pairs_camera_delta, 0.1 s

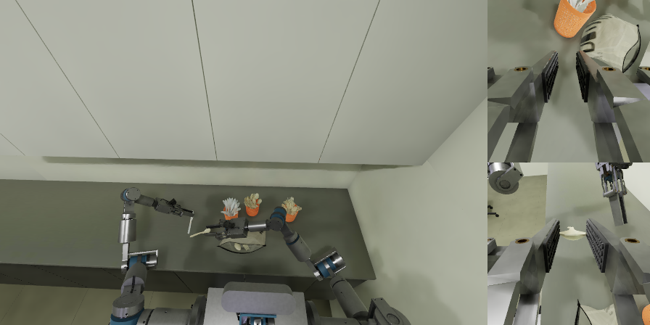R -175 336 1020, -87 22 44, 16 -72 68, 30. L -310 298 1209, 70 39 59, 51 30 -80, 21. Camera 1283, -1 -67 -74

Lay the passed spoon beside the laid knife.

R: position x=+0 y=+0 z=+0 rotation rx=-0.1 ry=+0.0 rz=+0.0 grip=-7 | L: position x=+15 y=+20 z=-67 rotation rx=+10.5 ry=+13.5 rz=+11.2 grip=+1
